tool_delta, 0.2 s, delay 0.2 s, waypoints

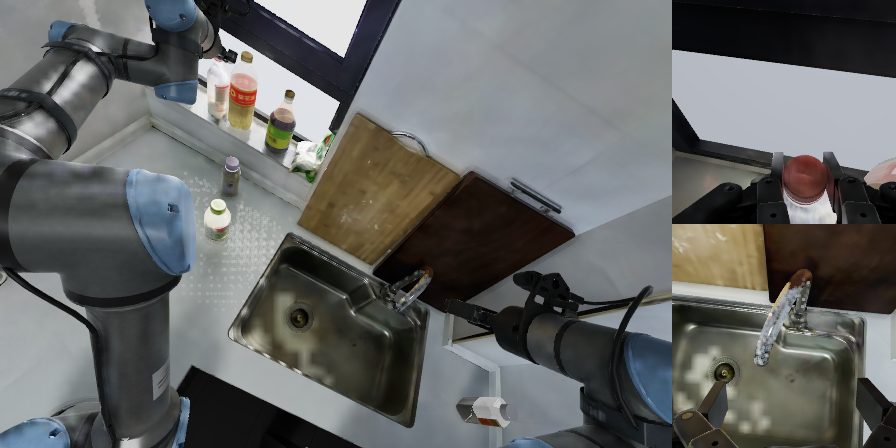R 453 436 140, 10 89 44, 97 0 -23, 88. L -159 497 810, 13 64 75, 99 0 -17, 29. Camera 695, 31 79 53, 93 -37 0

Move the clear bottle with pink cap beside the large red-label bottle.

L498501502500500500476
